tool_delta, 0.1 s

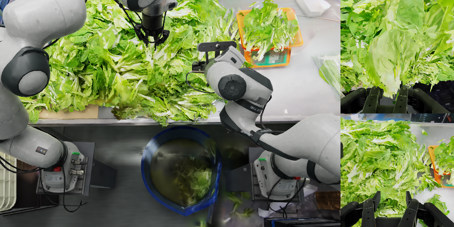R 141 869 483, -4 77 64, 100 0 6, 56. L -78 917 583, -9 97 -24, 98 3 -22, 32. Camera 1193, 0 95 31, 100 0 0

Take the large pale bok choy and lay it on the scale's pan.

R510429498499500501499 L503564479489498474499
